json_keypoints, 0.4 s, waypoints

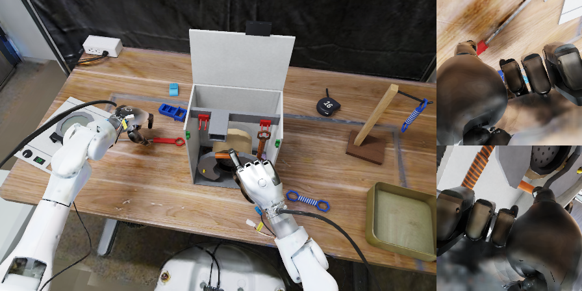R 443 0 184, 68 55 -49, -50 -14 -86, 37, tips 2 -134 244, 3 -180 244, 13 -140 144, 30 -147 140, 45 -146 123. L 581 298 56, 11 -8 -99, 97 20 9, 47, tips -43 131 241, -44 189 241, -17 145 148, 0 152 138, 18 158 127. Camera 38 -11 887, 54 7 -84, 14 -99 0
{"right": {"points": [361.9, -65.9, 242.4, 457.3, 4.5, 208.4, 429.0, -3.6, 159.8], "thumb": [2.4, -134.1, 244.3], "index": [3.0, -179.7, 244.3], "middle": [12.8, -139.8, 144.2], "ring": [29.6, -147.1, 139.6], "little": [45.1, -146.3, 122.5]}, "left": {"points": [567.3, 308.0, 175.2, 613.3, 305.1, 59.5, 548.4, 291.5, 53.3], "thumb": [-43.2, 131.3, 240.6], "index": [-44.5, 188.7, 240.8], "middle": [-16.6, 144.8, 148.5], "ring": [-0.3, 151.7, 137.7], "little": [18.3, 157.8, 127.4]}}

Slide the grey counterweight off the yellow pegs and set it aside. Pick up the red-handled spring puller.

{"right": {"points": [361.8, -65.9, 242.0, 457.9, 4.6, 209.2, 428.5, -3.7, 158.6], "thumb": [2.6, -134.5, 244.2], "index": [3.2, -178.9, 244.1]}, "left": {"points": [598.3, 227.9, 184.5, 630.9, 232.6, 65.3, 570.9, 229.3, 63.9], "thumb": [-42.0, 134.0, 240.0], "index": [-43.2, 185.4, 240.2]}}
